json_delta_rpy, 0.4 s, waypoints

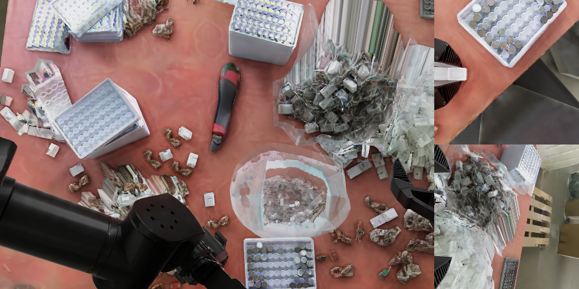R 372 -337 174, 78 20 -59, 24 -97 0, 94. L 166 -2 19, -19 -20 -96, -71 70 0, 17. Camera 241 -6 956, 17 1 -99, 3 -100 0

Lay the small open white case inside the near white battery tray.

{"left": {"position": {"x": 0.8, "y": -51.2, "z": 40.4}, "rotation": {"roll": 0.0, "pitch": 0.1, "yaw": 0.1}, "grip": 0.05}}
